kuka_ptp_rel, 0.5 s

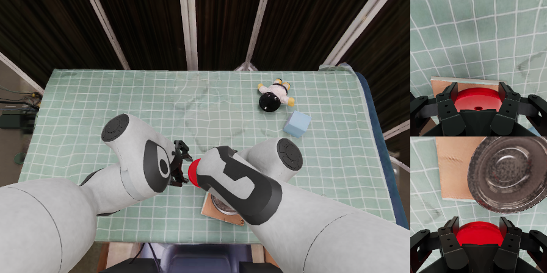R joints 3 0 22 -155 59 158 23, 375 -58 102, 5 38 -92, -99 12 0, 60. L joints -19 1 -4 -151 -47 150 -110, 388 45 114, -4 -38 -93, 99 -13 1, 60. Camera 226 -18 826, 37 1 -93, 3 -100 0

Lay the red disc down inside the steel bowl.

R: PTP_REL {A1 -2.19, A2 -6.27, A3 -4.86, A4 -6.92, A5 -0.55, A6 -4.04, A7 -8.35}
R: GRIP(59.7)
L: PTP_REL {A1 -5.21, A2 -0.26, A3 -5.53, A4 -1.46, A5 -6.68, A6 5.62, A7 -5.45}
L: GRIP(59.8)
